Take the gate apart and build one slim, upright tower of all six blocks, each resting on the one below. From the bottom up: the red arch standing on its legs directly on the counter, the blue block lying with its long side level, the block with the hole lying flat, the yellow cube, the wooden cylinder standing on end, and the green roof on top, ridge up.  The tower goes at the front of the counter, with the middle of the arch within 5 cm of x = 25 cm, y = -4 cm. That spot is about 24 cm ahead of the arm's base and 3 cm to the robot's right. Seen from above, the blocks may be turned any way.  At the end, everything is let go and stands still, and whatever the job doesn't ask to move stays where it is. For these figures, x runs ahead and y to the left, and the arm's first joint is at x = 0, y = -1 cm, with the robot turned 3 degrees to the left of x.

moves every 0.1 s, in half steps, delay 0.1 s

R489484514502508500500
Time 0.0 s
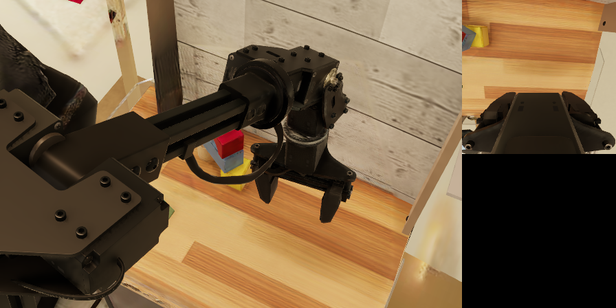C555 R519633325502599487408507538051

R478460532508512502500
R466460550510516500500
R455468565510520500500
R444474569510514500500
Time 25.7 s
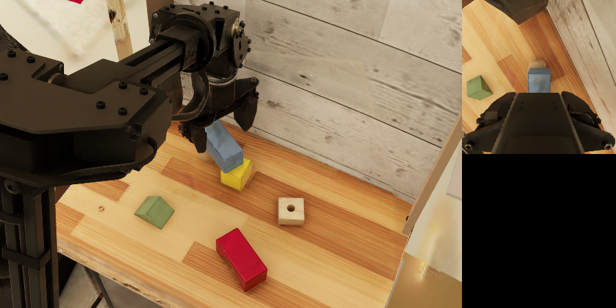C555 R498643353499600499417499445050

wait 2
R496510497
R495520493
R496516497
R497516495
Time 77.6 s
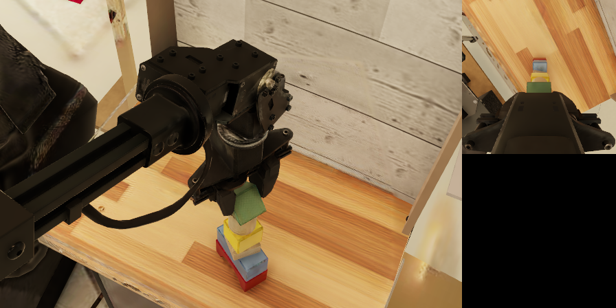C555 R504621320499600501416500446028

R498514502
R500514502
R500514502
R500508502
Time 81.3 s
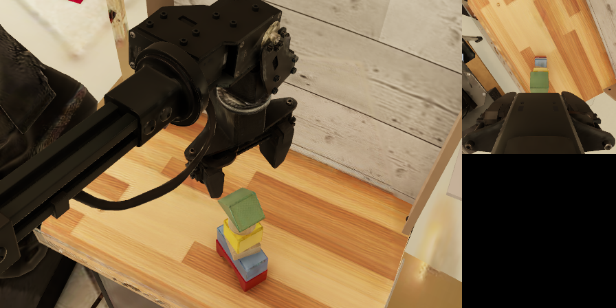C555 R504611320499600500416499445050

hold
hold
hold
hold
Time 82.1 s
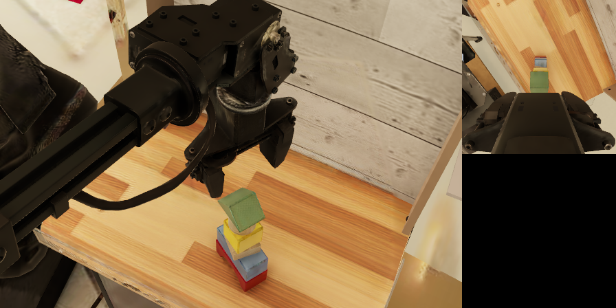C555 R504610320499600500416499445050

done
